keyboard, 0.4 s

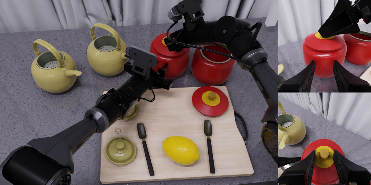R 100 509 580, -50 63 59, 76 0 65, 39. L 58 563 523, 49 27 83, 86 0 -51, 39. Camera 641, 0 80 60, 100 0 0

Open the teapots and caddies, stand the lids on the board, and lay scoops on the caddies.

L> s1
